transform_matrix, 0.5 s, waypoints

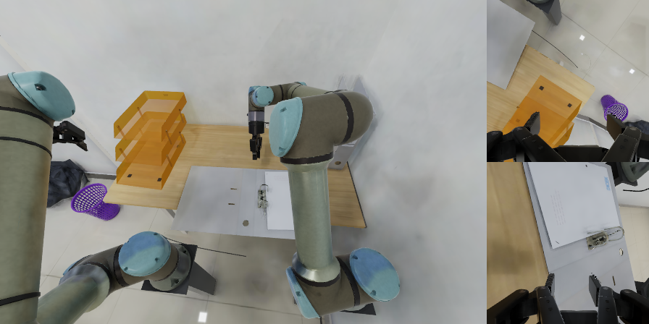R 486 10 87, -62 -2 -78, -77 22 60, 49. L 212 553 393, 22 14 -97, -50 86 1, 88. Camera -102 -11 771, 63 9 -77, 9 -100 -5
right matrix: -0.162 -0.769 -0.619 0.486 -0.974 0.225 -0.025 0.010 0.158 0.599 -0.785 0.087; gripper: 0.049
left matrix: -0.836 -0.504 0.217 0.212 -0.485 0.864 0.138 0.553 -0.257 0.010 -0.966 0.393; gripper: 0.088

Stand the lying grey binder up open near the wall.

right matrix: -0.044 -0.716 -0.696 0.493 -0.999 0.030 0.031 -0.034 -0.001 0.697 -0.717 0.102
left matrix: -0.837 -0.503 0.217 0.214 -0.484 0.864 0.136 0.552 -0.256 0.009 -0.967 0.392
